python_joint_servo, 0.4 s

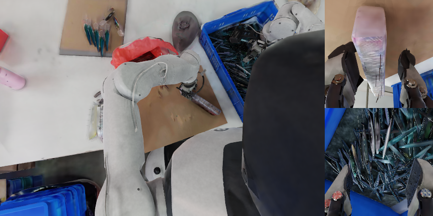R joints -16 -37 23 -84 -16 -21 87, 467 -310 175, 6 8 -100, 78 -63 0, 70. L joints -5 -92 40 -67 -132 47 5, 363 -37 51, -18 -18 -97, 70 -71 0, 48. Camera 107 151 950, 22 -4 -98, -16 -99 0
right.servo_j([-0.283, -0.650, 0.400, -1.474, -0.273, -0.375, 1.526])
right.gripper.move(0.070)
left.servo_j([-0.096, -1.602, 0.692, -1.161, -2.304, 0.820, 0.084])
left.gripper.move(0.048)

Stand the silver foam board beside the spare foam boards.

right.servo_j([-0.166, -0.627, 0.267, -1.483, -0.211, -0.360, 1.498])
left.servo_j([-0.157, -1.711, 0.720, -1.286, -2.521, 0.706, 0.407])
left.gripper.move(0.013)
